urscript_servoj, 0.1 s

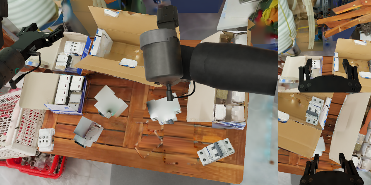R joints 72 40 -96 -112 143 19 -75, 358 -96 182, 20 3 -98, 11 -99 -1, 48. L joints 7 16 0 -125 -19 61 3, 474 225 276, 82 -10 -56, -14 -99 -3, 72. Camera 126 -187 839, 28 26 -92, 6 -97 -25
servoj([1.2535, 0.6911, -1.6677, -1.9626, 2.4972, 0.3377, -1.3060]) # right
rq_move(85) # right
servoj([0.1144, 0.2754, -0.0070, -2.1899, -0.3271, 1.0683, 0.0508]) # left
rq_move(0) # left

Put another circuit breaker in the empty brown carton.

servoj([1.2528, 0.7847, -1.7406, -2.0753, 2.4182, 0.3416, -1.2578]) # right
rq_move(84) # right
